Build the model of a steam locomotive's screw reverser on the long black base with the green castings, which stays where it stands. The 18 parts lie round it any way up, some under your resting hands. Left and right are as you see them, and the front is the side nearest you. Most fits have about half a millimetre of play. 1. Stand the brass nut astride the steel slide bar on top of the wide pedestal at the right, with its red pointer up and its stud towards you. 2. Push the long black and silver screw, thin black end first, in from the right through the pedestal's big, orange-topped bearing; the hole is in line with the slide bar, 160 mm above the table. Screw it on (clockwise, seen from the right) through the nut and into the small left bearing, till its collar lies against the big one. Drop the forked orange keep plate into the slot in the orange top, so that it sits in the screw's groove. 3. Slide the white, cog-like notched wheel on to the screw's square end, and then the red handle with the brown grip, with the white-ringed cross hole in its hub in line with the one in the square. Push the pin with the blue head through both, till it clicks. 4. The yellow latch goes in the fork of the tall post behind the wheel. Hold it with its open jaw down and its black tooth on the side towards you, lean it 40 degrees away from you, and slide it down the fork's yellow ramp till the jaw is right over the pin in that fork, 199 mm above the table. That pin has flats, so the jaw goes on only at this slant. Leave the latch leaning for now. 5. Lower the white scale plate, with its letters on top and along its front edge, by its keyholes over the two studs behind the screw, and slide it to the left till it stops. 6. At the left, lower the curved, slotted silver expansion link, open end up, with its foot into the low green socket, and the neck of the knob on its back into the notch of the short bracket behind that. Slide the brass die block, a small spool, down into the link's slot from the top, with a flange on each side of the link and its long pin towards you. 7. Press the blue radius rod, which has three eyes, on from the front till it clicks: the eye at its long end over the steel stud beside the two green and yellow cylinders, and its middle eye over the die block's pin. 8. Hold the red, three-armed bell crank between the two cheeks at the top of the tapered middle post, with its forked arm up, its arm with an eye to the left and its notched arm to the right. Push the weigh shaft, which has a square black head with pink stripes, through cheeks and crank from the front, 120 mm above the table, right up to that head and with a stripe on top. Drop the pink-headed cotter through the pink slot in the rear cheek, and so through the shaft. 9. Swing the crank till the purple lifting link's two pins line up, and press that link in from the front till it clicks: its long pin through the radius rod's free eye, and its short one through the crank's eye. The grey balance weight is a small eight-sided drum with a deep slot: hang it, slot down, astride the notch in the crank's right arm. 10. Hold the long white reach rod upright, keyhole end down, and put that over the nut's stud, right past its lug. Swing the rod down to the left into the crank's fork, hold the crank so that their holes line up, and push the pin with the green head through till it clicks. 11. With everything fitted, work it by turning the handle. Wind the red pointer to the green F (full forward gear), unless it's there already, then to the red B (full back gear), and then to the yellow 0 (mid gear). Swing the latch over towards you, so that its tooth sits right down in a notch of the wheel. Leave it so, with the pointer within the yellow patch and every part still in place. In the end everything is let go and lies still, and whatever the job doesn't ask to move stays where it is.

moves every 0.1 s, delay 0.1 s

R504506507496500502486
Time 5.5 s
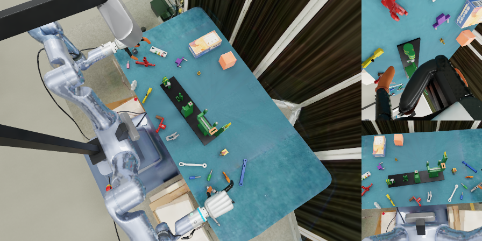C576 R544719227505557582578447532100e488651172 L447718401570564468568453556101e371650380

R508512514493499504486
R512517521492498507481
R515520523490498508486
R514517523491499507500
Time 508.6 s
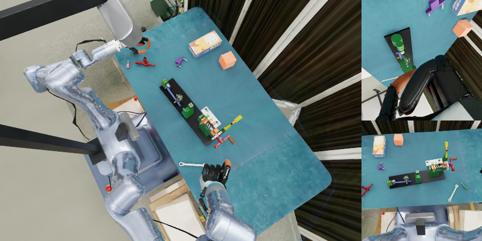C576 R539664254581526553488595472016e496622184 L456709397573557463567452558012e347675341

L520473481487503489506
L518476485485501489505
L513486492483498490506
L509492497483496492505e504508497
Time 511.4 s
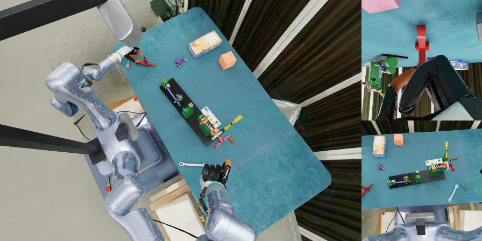C576 R539664254581526553488595472016e496622184 L438749409586547481521500598020e364697319

L506506499500499500500
L505505499
L505506499
L506506499
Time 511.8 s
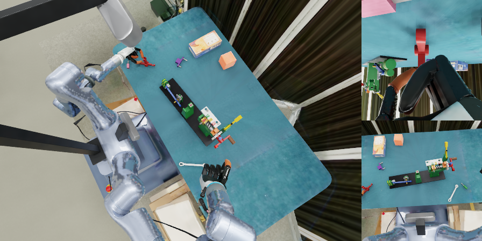C576 R539664254581526553488595472016e496622184 L440751409587546482520501598020e366698319

L505505499500500502500
L503503499
L501502499
hold
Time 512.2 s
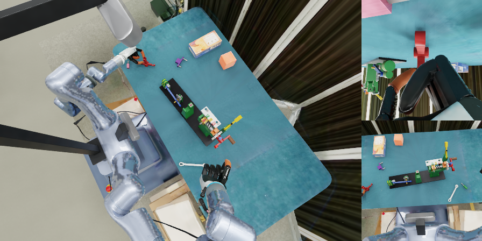C576 R539664254581526553488595472016e496622184 L441753409586547482520501598020e367698320

hold
hold
hold
hold
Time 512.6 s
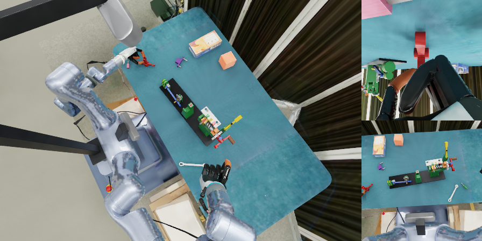C576 R539664254581526553488595472016e496622184 L441753409586548482520501598020e367698320

L503501499500501499500
L505502498500502499500
L504503499
L503503500
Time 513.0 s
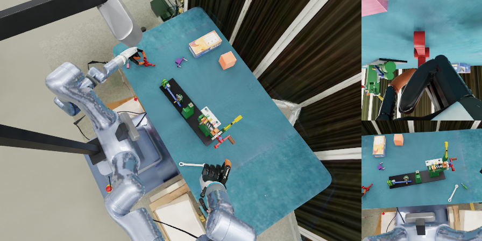C576 R539664254581526553488595472016e496622184 L443753408586547481521501598020e367698320

L503502499
L504502499
L503501500
hold
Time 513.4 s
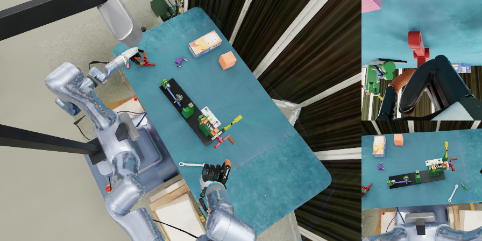C576 R539664254581526553488595472016e496622184 L444754408586547481522501598020e367699321

hold
hold
hold
hold
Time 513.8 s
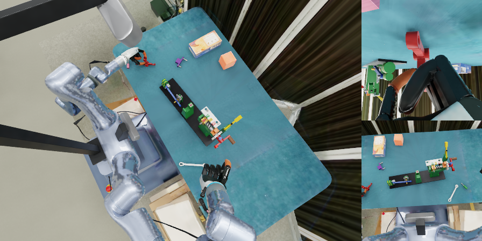C576 R539664254581526553488595472016e496622184 L444754408586547481522501598020e367699321

hold
L501502499500500500492
L502502499500500500492
L501502499500500500482
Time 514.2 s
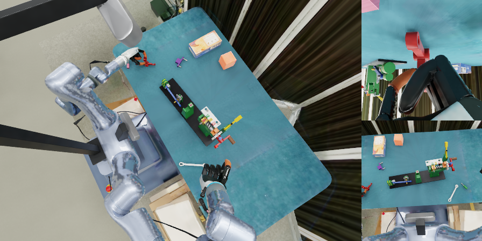C576 R539664254581526553488595472016e496622184 L444754408586547481522501598020e367699321

L501501499500500500485
L500501499500499500490
L500501499500499500490
L500501499500500500490
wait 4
R506502501503504500500 L499489500
R512504503505507501500 L499477500
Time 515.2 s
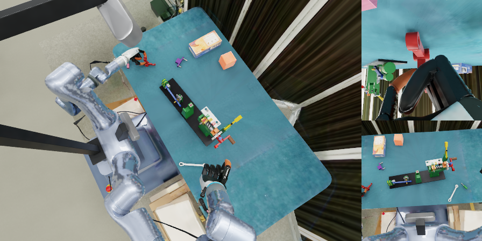C576 R540664254581526552488595473016e497622183 L444754408586547480522501598015e367698321

R517506503506509502506 L499467501503503500490
R521507503507511502506 L498465500506506500490
R518506503507509501505 L497470500506505500490e486489501
R521508501508511502506 L497470499508508500490e482485504
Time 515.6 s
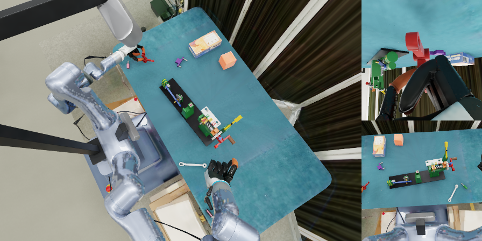C576 R546666255587523543483597483018e497626182 L444742408585549479527495596015e361694323

R526511500509514503505 L497464499510511498490
R518508500506509502500 L497475500508508500490
R518509498506510502506 L497477499509508500490
R525512495508514502506 L497469498511511500490
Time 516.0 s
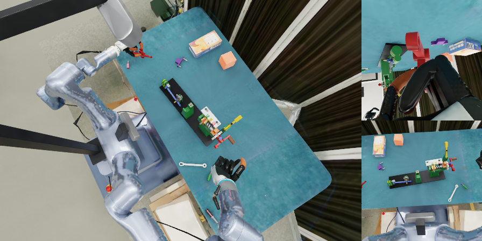C576 R555669255592522531478597497020e498631181 L443730407582551474539484591015e353687326

R518510496505509501500 L497477500508508500490
R517511495505510502505 L497477500508508501490
R523514493508514503505 L497470499511511500490
R517511494506509501500 L497477499509508500490
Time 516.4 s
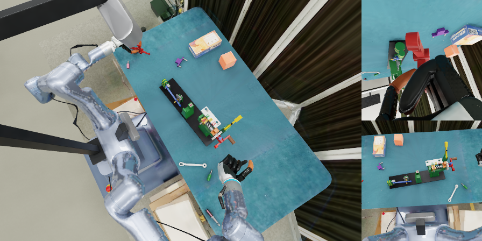C576 R563674253596522517476596510023e498635180 L442720407578555471550472582015e347677331

R516512492505510501500 L497478499509508501490e489473516
R522516489507514502500 L496469499511511501490e488464521
R515513492505509501500 L498474500506507499490
R515514490506510502500 L498478500508507500490
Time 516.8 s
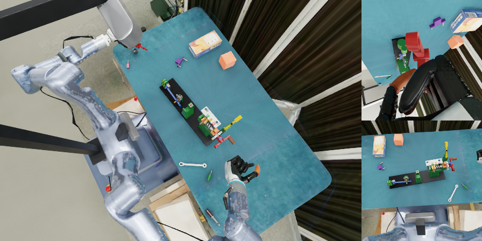C576 R571679250597523503476595522023e498641179 L440709406575559469560462570015e342666337

R520519486508515502500 L497471499511510500490
R514515489504510501500 L498479500508508500490
R512515489504509501500 L499483500504504501490e498481509
R517519484507514502500 L498480499504504501490
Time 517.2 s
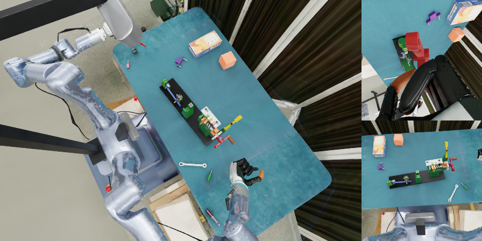C576 R577685245596526490479592534023e496647178 L439700406571562468566455559015e341659341

R511517487505510501500 L499483498503503500490
R510516486505510500500e494519498 L500494500
R513521482507513501500
R510517485505510501500
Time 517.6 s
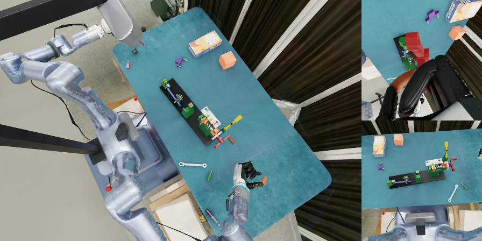C576 R583692239593529476484588545023e494653176 L439696406570564468568453556015e340655342

R508517484505510501500
R510522480506513501500
R506520483504510501500
R505519483505510500500
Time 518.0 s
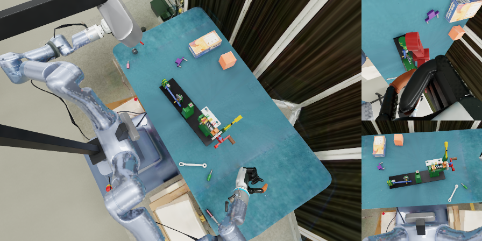C576 R586700231587533463491584554023e491660176 L439696406570564468568453556015e340655342

R505523478506513500500
R503521482505510501500
R501520483505510500500
R501524478506513500500
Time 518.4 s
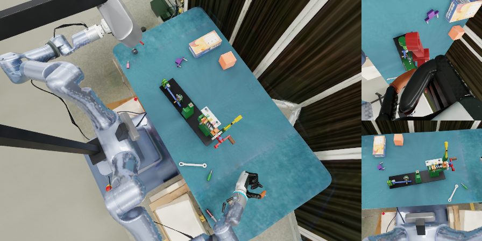C576 R588708224580537453500579561023e486667175 L439696406570564468568453556015e340655342

R499523481505511501500
R497521482506510500500
R496524478506512499500
R494523480505511500500
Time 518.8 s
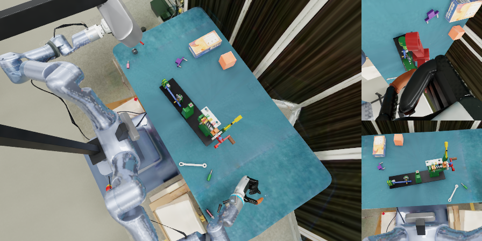C576 R588717215571541443511573567024e480674175 L439696406570564468568453556015e340655342

R493520483506510499500
R490523480507512499500
R489523481506511500500
R488521483506510499500
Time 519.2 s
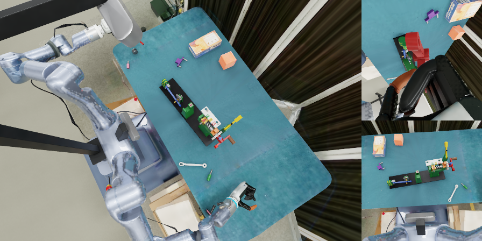C576 R584726207561546436523567570024e472682177 L439696406570564468568453556015e340655342

R485522482507511498500
R485522483507510498500
R483520485507510498500
R479522484509512498500
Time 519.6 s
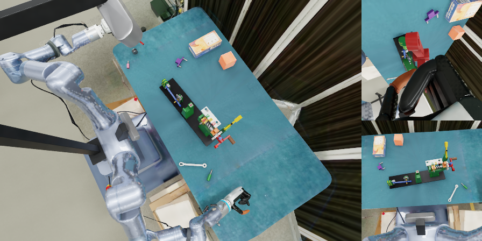C576 R579735199553551432535560572024e462689180 L439696406570564468568453556015e340655342

R479521487508510498500
R478519489509509498500
R474519488510511497500
R476518489510510498500
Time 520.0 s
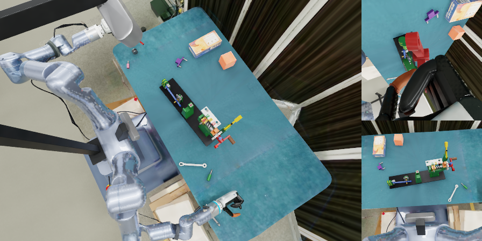C576 R570742194546556431548550572024e451693185 L439696406570564468568453556015e340655342

R474517492511509498500e475504510
R469516492513510497500e468511526
R472516494513510498500
R472512498513509497500
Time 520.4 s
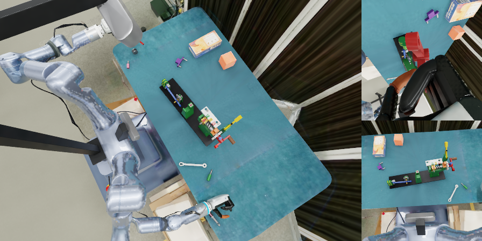C576 R559749191540563434558538572024e440697192 L439696406570564468568453556015e340655342

R468510499514509496500e473499516
R473511499513508497500
R472509501514507497500
R469506504515507496500
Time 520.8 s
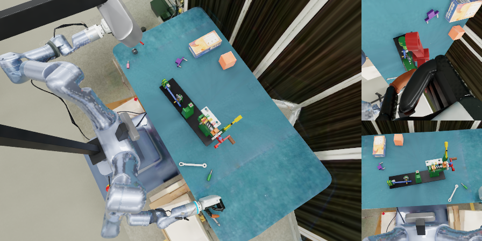C576 R548752190538570440567524570024e430697200 L439696406570564468568453556015e340655342

R474506503513506497500
R479505503512505497500
R480504503511504497500
R482504502509504497500
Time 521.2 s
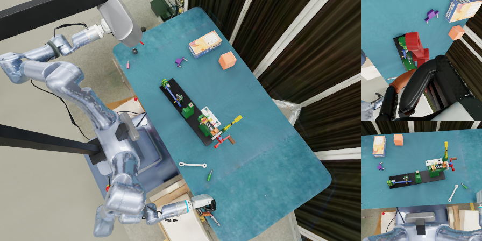C576 R538754192538577449573508568024e424695201 L439696406570564468568453556015e340655342

R487503502506503497500
R494505500505501499500
R499507498
R502506497
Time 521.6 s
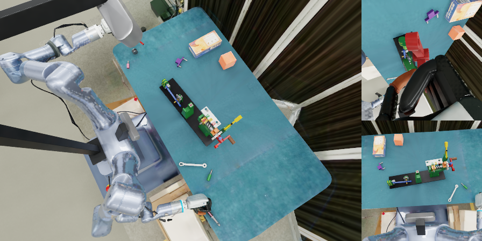C576 R533756192539580454575501566024e423694202 L439696406570564468568453556015e340655342

R503505497501501499500
R503505497
R502506498
R502504498
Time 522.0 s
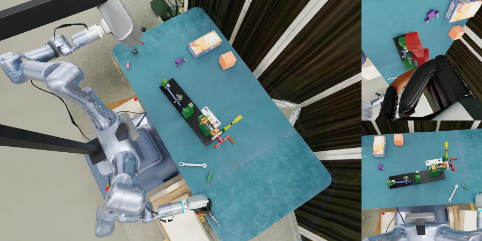C576 R534759190539580455576501565024e425695201 L439696406570564468568453556015e340655342

R502501499
hold
hold
hold
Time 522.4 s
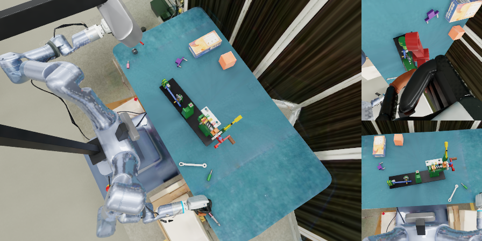C576 R534759190539580455576500565024e426696201 L439696406570564468568453556015e340655342

R501502499
R502504497500500498500
R502504497
R503503499
R503503500
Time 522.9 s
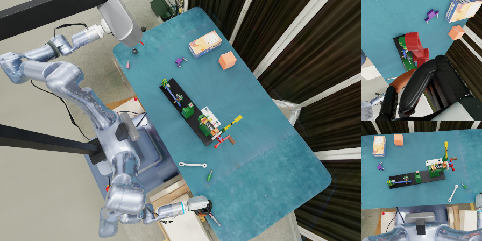C576 R535761189540580455575500566024e428697200 L439696406570564468568453556015e340655342

R502503499
R501502499
hold
hold
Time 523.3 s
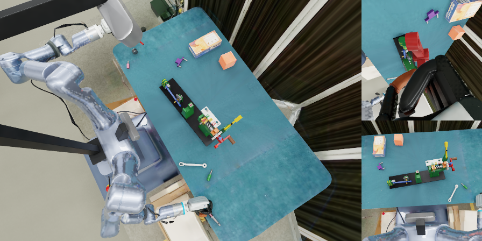C576 R535762188540580455575500566024e429697200 L439696406570564468568453556015e340655342

hold
R500501500500500500492
R501502499500500500492
R501501499500500500479
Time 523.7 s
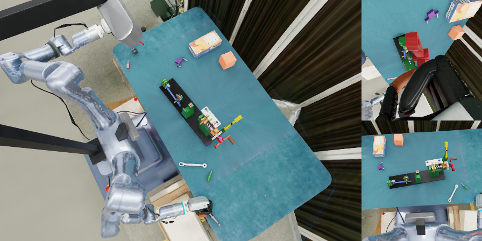C576 R535762188540580455575500566023e429697200 L439696406570564468568453556015e340655342

R500500500500500500481
R500500501500500500487
R500500501500500500487
R500499500500500500487
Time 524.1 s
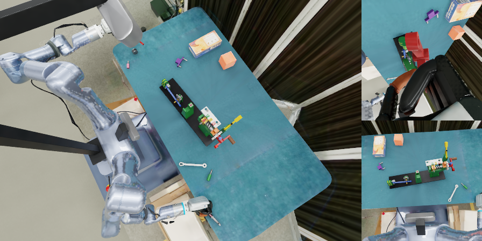C576 R536762188540580455575500566017e429697200 L439696406570564468568453556015e340655342

hold
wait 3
R500488500
R501476500
R507462494502500500490
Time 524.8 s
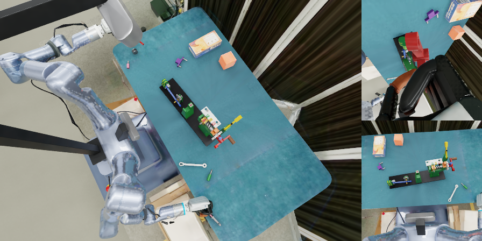C576 R536758188540580456575499566017e428696199 L439696406570564468568453556015e340655342

R512455489505499502490e487482485
R515455489511498503490e494478476
R516458489512498504490
R515461494514497505490
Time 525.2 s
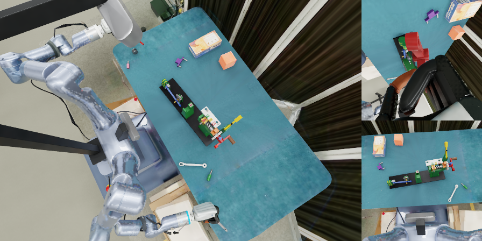C576 R541741185537587469575491566017e424687191 L439696406570564468568453556015e340655342

R515462498516497504490
R513465500516497504490e511475475
R512466502516497504490e511476479
R511467504514497504490
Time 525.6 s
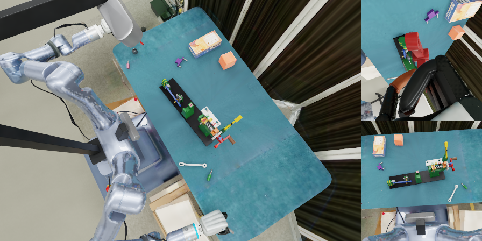C576 R546727185531595496574479564017e428675178 L439696406570564468568453556015e340655342

R511468506516497504490
R509471509517497504490
R508473509516497504490
R506475512516497504490
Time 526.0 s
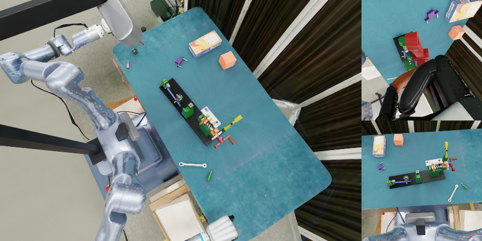C576 R549715189524594522574467559017e433666171 L439696406570564468568453556015e340655342

R506476513516497503490
R504478516517498503490
R503479518517498504490
R501481521517497504490
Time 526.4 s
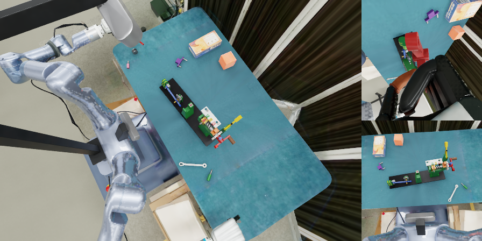C576 R551705195517586548575457551017e436663169 L439696406570564468568453556015e340655342

R501483523517497504490
R500486524517498504490
R498486526517498503490
R497489526515498503490
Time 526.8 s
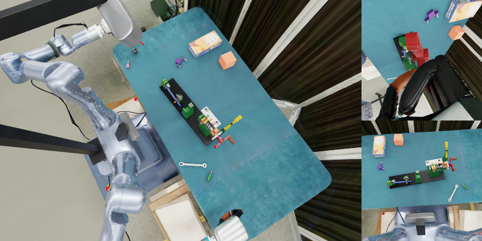C576 R551699205510571569577450540017e438664169 L439696406570564468568453556015e340655342

R497493523511498502490
R497496519508499501490e497517507
R497497516506499501490e496517508
R499498507
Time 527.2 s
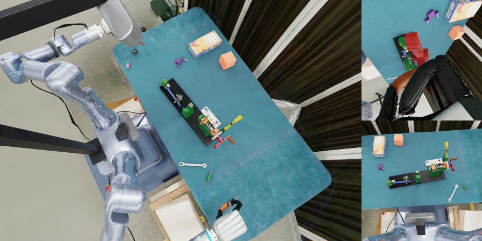C576 R549696214506559580578447534017e437669170 L439696406570564468568453556015e340655342

R499499506
R499499508501500500490
R498500508e497513507
R498501506e496515509
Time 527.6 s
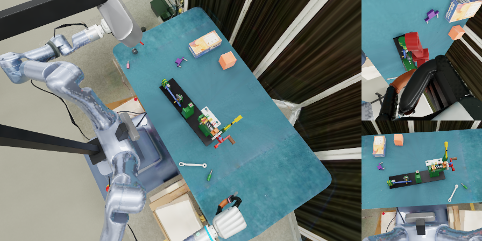C576 R548695218505557582578446533017e436671172 L439696406570564468568453556015e340655342

R499501505
R499500506
R499500505501500500490
R499501503
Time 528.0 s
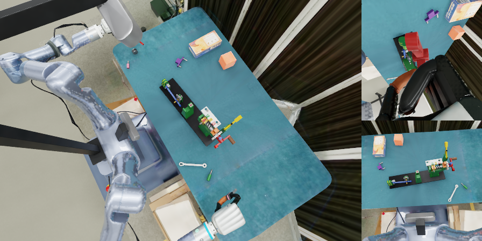C576 R548695220505557582577446533017e435675174 L439696406570564468568453556015e340655342

hold
hold
hold
L500502498499501496491
L500503496498502492491
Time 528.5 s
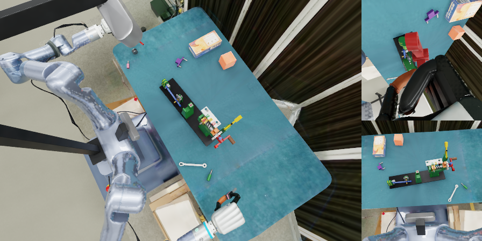C576 R548696221505557582577446533017e435675174 L439696406571563468568452556015e341656342

L500507494496503487491
L501509492496504484491
L501513490495502483491
L502513489495500481491
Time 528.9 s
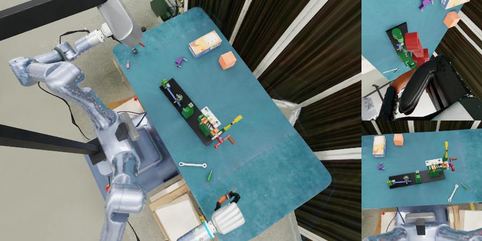C576 R548696221505557582577446533017e435675174 L439698404580547462560443556015e344665343

L502515488494498482491
L503516488492496482491
L502517488491494484491
L502519488490492485491e517528483
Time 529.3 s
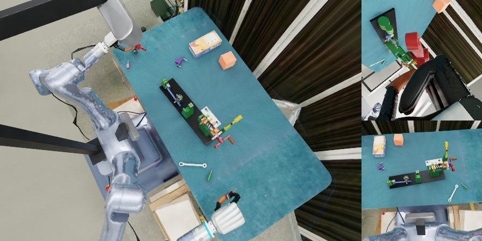C576 R548696221505557582577446533017e435675174 L439705399590522462542436564014e350680339

L502520488489490488491
L502521488487489490491
L501521488486487494491
L501522488485487497491
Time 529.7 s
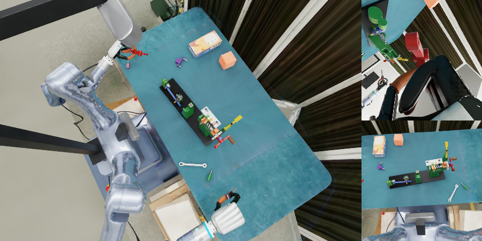C576 R548696221505557582577446533017e435675174 L440713394597503474522443579014e356689329

L501522489485488500491e499498474
L501523490485488504491e496494478
L501521489484490506491
L501521489485491507491
